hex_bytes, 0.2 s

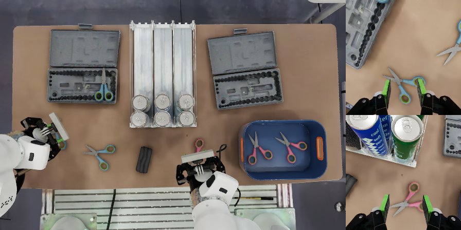R 92 742 -98, -5 86 50, 97 -7 23, 62. L -371 771 -28, 7 98 17, 50 11 -86, 48. Camera 856, 3 100 5, 100 -3 0

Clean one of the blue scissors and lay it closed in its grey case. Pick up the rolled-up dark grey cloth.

74656D7FD7797CF98944C5BB7B080B72B71E9956DC
